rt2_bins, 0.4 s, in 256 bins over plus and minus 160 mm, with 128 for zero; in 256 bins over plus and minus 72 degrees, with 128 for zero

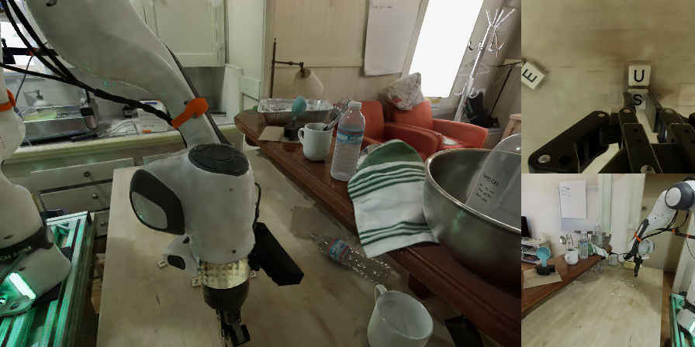R 358 -330 14, -1 0 -100, 0 -100 0, 17. Camera 283 -593 477, 39 80 -46, 90 -43 3

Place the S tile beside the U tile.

0 128 128 128 128 128 128 154
